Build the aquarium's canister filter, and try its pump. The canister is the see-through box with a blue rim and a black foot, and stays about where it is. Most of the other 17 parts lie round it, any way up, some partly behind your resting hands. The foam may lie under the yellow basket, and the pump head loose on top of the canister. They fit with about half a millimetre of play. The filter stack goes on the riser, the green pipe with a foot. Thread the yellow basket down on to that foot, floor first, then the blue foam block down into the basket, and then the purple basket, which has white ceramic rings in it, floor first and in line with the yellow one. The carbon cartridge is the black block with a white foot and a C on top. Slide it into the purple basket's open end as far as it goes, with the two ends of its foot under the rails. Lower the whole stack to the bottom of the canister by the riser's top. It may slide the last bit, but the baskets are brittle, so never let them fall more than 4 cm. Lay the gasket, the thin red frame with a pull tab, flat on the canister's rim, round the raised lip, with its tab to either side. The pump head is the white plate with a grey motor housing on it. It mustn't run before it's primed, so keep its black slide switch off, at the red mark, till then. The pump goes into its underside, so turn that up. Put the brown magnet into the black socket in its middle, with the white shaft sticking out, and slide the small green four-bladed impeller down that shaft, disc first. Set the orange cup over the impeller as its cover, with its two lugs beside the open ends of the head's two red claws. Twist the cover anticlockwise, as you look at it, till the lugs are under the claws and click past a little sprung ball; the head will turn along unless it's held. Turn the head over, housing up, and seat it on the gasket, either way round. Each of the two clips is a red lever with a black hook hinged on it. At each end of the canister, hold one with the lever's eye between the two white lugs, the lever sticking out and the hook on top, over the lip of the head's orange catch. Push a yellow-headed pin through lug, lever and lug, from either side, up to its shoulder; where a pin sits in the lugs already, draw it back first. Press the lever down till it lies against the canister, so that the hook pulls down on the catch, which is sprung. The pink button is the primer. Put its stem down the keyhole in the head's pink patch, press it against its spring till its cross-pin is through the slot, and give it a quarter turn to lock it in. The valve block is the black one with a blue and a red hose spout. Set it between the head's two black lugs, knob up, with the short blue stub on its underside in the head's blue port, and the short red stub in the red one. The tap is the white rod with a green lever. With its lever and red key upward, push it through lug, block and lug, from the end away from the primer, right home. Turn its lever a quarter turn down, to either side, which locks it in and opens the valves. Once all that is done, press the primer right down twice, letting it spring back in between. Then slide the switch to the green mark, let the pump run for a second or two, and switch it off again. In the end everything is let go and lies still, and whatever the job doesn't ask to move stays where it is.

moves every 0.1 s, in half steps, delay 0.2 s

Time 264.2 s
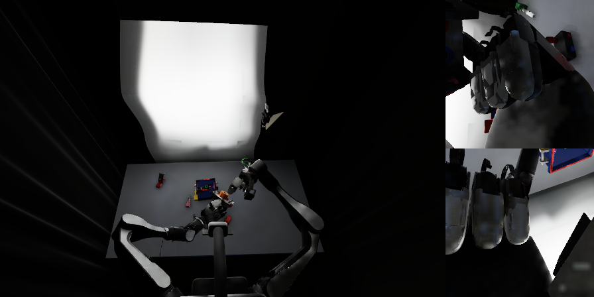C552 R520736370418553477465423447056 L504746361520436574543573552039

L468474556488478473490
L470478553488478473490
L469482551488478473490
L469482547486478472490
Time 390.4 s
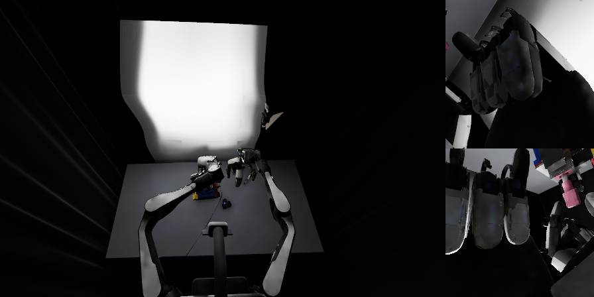C552 R522755396453562437541452423090 L489747396549587508459515590038

L504504501500500500463
L504500501501500498477
L504498501501502498484
L503498500501502498484
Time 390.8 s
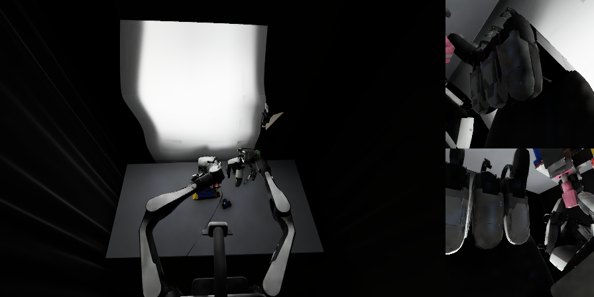C552 R522755396453562437541452423090 L490748396549587508459515590020

L504498501501500498484
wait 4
L501500498502502501490
L500500497503504500490
L501500496504506501490
L501502496507506500490
L499504494506506502490
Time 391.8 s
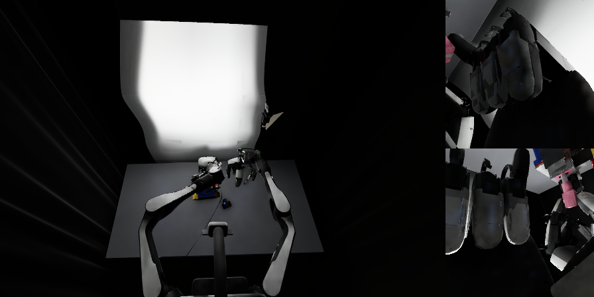C552 R522755396453562437541452423090 L490748396549587509460513591019

L501506496504506501490
L500512497
L498516499
L497518498
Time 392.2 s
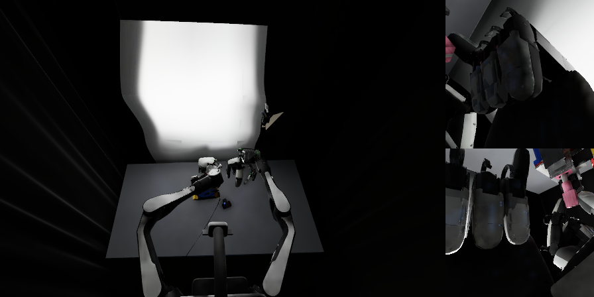C552 R522755396453562437541452423090 L490748396549586511463509592019

L500518497
L500516497
L501514496
L501514496
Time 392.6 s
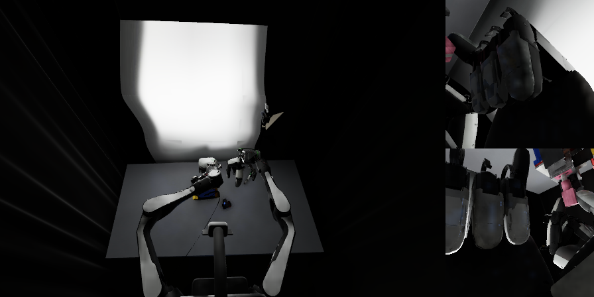C552 R522755396454562437541452423090 L490748396549586512463508593018

L501514496
L501514496
L501512496
L501512496
L501512496
L501512496
L501512496
L501512496
L501512496
L500508493
L502504491500500500490
L502508491
L500512493
L500514493
L500514493
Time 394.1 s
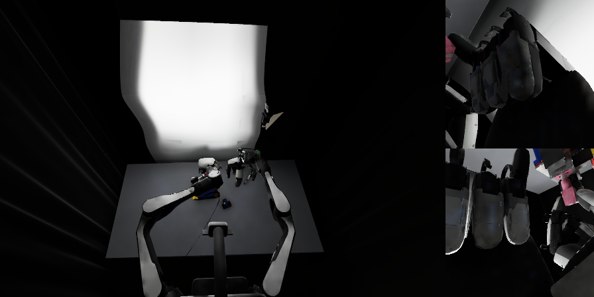C552 R522755396454562437541452423090 L490749396549586513463508593018

L499512494
L499508494
L499506494
L499508494
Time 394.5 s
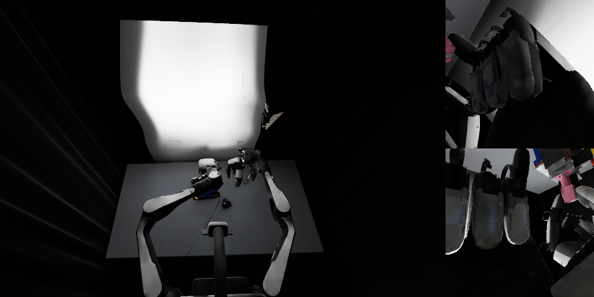C552 R522755396454562437541452423090 L490750396549586513463507593018

L499508494
L499506494
L499506494
L499506494
L499506494
L501506496
L501504496
L501504496
L500504497
L500504497
L500504497
L500504497
L500504497
L500504497
L500504497
L500502497
L500502497498510499490
L499502494500518500490
L499504494498528499490
L498504493498534499490
L498504493498538499490
L498504493498538499490
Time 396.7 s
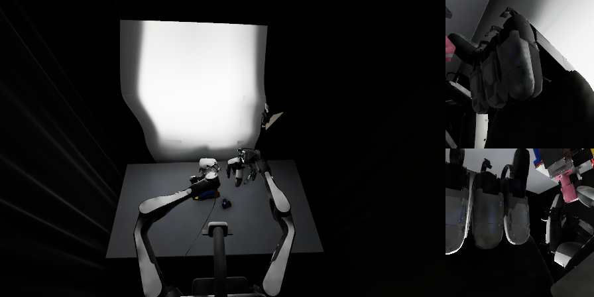C552 R522755396453562437541452423090 L490750396550586506477506597018

L496504495497536498490
L498502496497536498490
L495502496497536498490
L494504498497534498490
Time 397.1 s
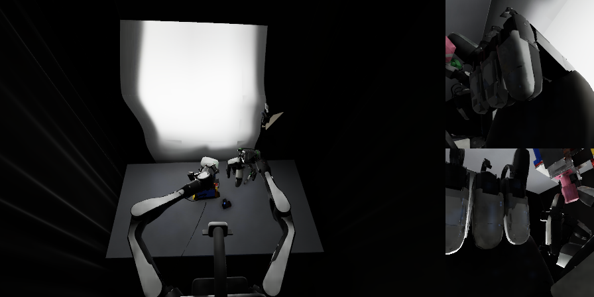C552 R522755396453562437541452423090 L490750396549587493504506600018

L496502499497534498490
L496500499497532498490
L496500499497532498490
L496500499497534498490
